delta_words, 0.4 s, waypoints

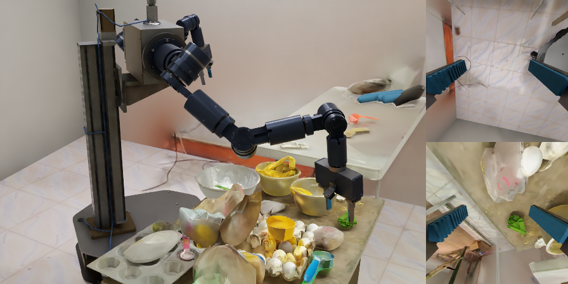R 401 746 1402, 15 98 10, -52 -1 85, 90. L -32 574 2525, 21 97 10, -34 17 -92, 92. Base. Head -44 53. Camera 863, 0 34 94, 100 0 0

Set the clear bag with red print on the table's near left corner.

R left 3 down 75 away 1 cw 1 L right 0 tipaway 0 B500500500
